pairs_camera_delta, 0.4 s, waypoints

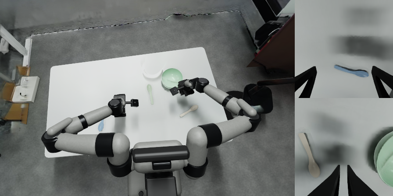R 225 -29 1201, -16 41 90, -39 -86 33, 12. L -161 63 1123, -2 32 95, 7 95 -31, 89. Camera 1232, -1 -35 -94

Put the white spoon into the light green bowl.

R: position x=+27 y=+120 z=+27 rotation rx=+4.8 ry=+4.4 rz=-13.1 grip=+32
